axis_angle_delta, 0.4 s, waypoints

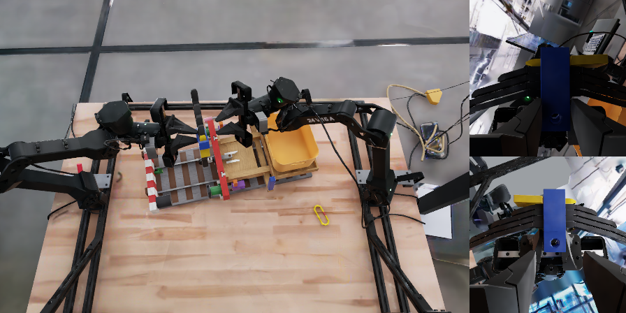R 108 36 309, -55 81 22, 41 4 91, 35. L 74 98 320, -13 -99 9, -41 -3 -91, 21. Camera -315 -10 1017, 43 1 -90, -1 -100 -1

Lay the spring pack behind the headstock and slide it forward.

right position: 0.5 -5.0 5.3; rotation: -0.44 0.69 -0.58 23.4; gripper: 3.6
left rotation: -0.97 -0.01 -0.22 0.1; gripper: 0.0
